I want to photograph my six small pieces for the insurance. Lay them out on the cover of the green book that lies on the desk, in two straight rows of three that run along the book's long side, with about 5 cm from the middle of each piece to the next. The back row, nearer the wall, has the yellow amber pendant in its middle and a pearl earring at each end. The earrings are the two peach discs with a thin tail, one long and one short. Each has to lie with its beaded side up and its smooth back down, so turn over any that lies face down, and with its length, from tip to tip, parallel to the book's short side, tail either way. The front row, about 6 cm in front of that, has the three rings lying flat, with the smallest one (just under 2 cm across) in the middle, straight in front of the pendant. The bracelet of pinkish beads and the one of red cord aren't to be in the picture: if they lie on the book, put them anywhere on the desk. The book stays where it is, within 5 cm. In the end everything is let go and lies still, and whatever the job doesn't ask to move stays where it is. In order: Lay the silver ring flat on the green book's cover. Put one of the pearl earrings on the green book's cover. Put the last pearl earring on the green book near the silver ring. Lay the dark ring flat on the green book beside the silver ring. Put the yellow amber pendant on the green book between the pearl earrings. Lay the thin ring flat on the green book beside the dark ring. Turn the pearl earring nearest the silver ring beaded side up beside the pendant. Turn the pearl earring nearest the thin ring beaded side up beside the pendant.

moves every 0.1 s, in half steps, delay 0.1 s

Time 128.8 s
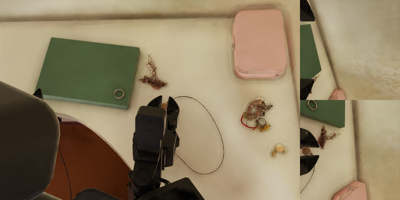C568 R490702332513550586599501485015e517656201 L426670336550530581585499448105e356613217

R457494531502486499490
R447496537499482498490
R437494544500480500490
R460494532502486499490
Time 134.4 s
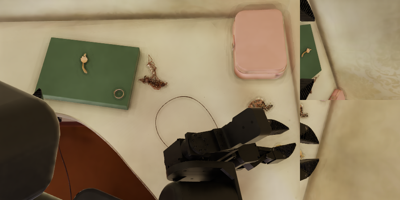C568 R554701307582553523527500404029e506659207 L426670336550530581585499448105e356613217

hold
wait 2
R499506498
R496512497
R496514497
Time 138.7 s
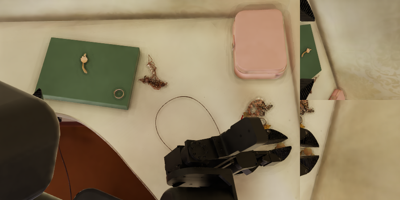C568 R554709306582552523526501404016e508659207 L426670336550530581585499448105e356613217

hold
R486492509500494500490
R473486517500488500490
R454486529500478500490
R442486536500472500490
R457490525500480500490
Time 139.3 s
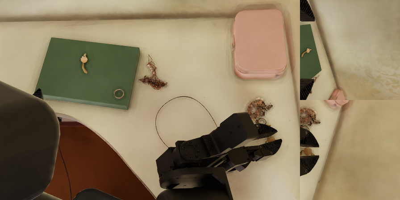C568 R547707310579553532537500407016e510659207 L426670336550530581585499448105e356613217

R457490525502480499490
R446490535502474499490
R448492531500478500490
R449490533500478500490
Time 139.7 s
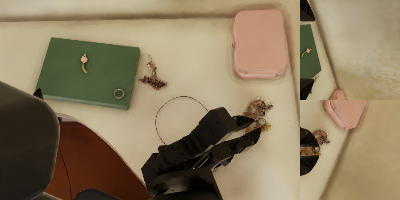C568 R537705316573553544551500414016e512658206 L426670336550530581585499448105e356613217

R441488539502472499490
R449490533502476499490
R451490532502478499490
R444488540502474499490
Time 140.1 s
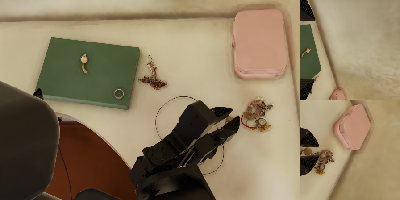C568 R526704322564553556565500424016e514658207 L426670336550530581585499448105e356613217

R450490535502476499490
R450490535502476499490
R442490536500472500490
R449490533501478502490
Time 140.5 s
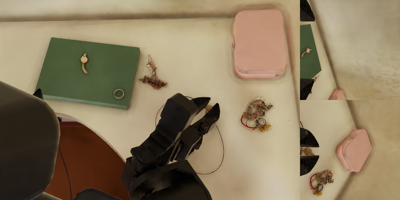C568 R515703329553553566578500438016e516659209 L426670336550530581585499448105e356613217

R450490535502478499490
R441492539502472499490
R449494533502476499490
R451494532502478499490
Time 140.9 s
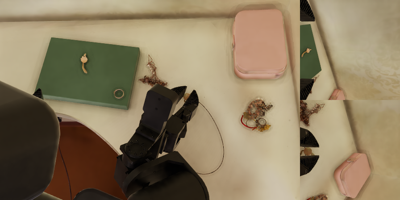C568 R503702336540552575588500453016e518659213 L426670336550530581585499448105e356613217

R442494536500474500490e522502536
R451494532500478500490e521502534
R452492534502476499490
R442498536500472500490
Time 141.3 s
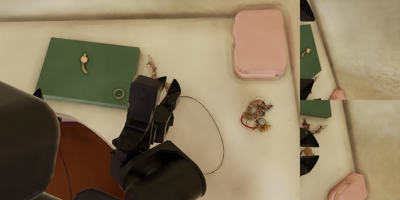C568 R493701342527553581595501468016e521660219 L426670336550530581585499448105e356613217

R453496531502478499490
R452494534502478499490
R440498537500472500490
R452496534502478499490
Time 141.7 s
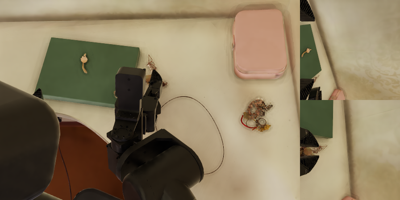C568 R481701349511553584599501486016e523660226 L426670336550530581585499448105e356613217

R452498534502478499490
R440504537502472499490
R456500532502480499490
R467508524501484497490
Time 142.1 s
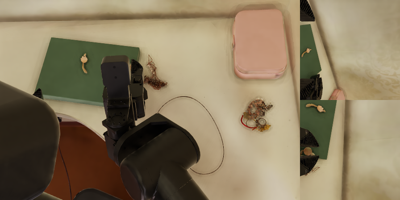C568 R470702355496552585600501504016e524660234 L426670336550530581585499448105e356613217

R463518524500482500490e507494539
R479518517500490500490
R495512509
R499506503502500499514
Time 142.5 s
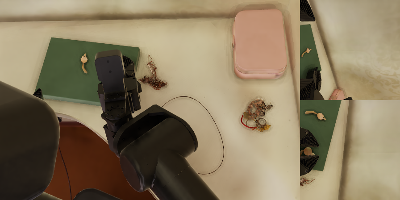C568 R465705359489553584599501512016e525659239 L426670336550530581585499448105e356613217

R501502502502500499514
R498498501500500500511
R498498501500500500505
hold
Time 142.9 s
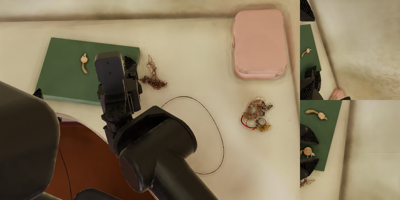C568 R465706359489553584599500512027e525660239 L426670336550530581585499448105e356613217

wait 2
R499488503
R501478502
R501464502500500500494
R503454501500500500494
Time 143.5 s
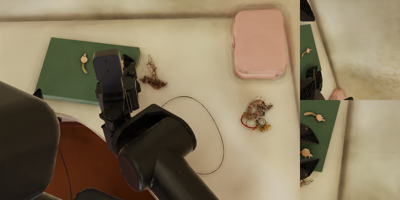C568 R464703358489553584599501513028e525659240 L426670336550530581585499448105e356613217

R504444503502500499495
R504438505e518492518
R502460504e514494515
R502484504
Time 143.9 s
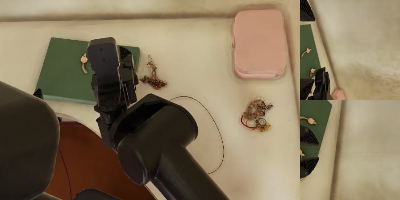C568 R464693359489552585599501512023e527659241 L426670336550530581585499448105e356613217

R501504497
R502504499
hold
R506502499498502501500e498500496
R521498503499506503500e495504489
R544492508498512505500e491506480
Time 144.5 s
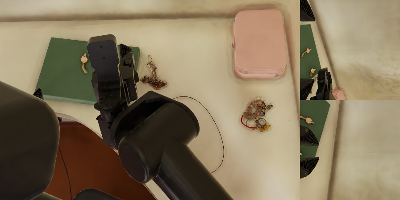C568 R466692359490552585599501512023e527658241 L426670336550530581585499448105e356613217

R566490508495516507500e484508470
R590492503493522508500e477510462
R613500495493526508500e477510451
R633512481491528509500e476508445
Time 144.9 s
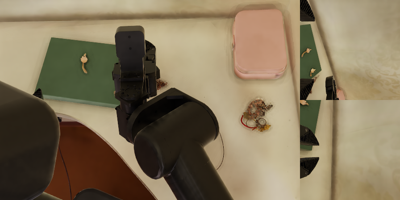C568 R481691360498555583600505499023e524660235 L426670336550530581585499448105e356613217

R651522463487532506500e473506440
R662530445484536503500e471504439
R662536427484534503500e472500436
R656540410483532501500e473498435
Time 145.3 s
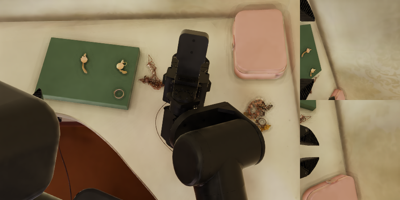C568 R511695352513563576597507477023e519661224 L426670336550530581585499448105e356613217

R649542398482532500500e475494439
R628536397484528499500e478492444
R605530404486524498500e482492453
R577522424488518497500e485492465
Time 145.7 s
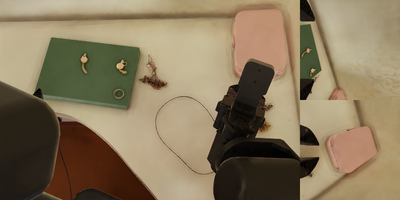C568 R538703332528572564591503458023e514660213 L426670336550530581585499448105e356613217

R544514453493510499500e491496480
R517504481e496498491
R504502494
hold
